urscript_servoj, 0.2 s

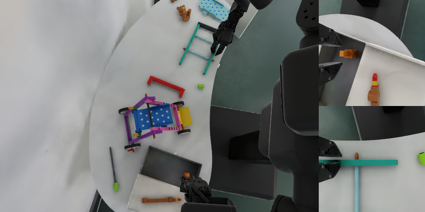R joints -45 -105 100 -126 -17 13 25, 172 -398 18, 6 24 -97, 98 -22 1, 12. L joints 49 122 18 -150 -101 -42 -15, 196 217 98, 7 -18 -98, 97 25 3, 33. Camera 329 160 963, 5 -23 -97, -98 -21 0
servoj([-0.7917, -1.8393, 1.7449, -2.1935, -0.3031, 0.2319, 0.4315]) # right
rq_move(226) # right
servoj([0.8579, 2.1311, 0.3163, -2.6262, -1.7655, -0.7278, -0.2637]) # left
rq_move(177) # left

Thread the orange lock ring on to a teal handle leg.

rq_move(255) # right
servoj([0.8993, 2.1423, 0.3227, -2.6112, -1.7748, -0.7131, -0.2796]) # left
rq_move(176) # left
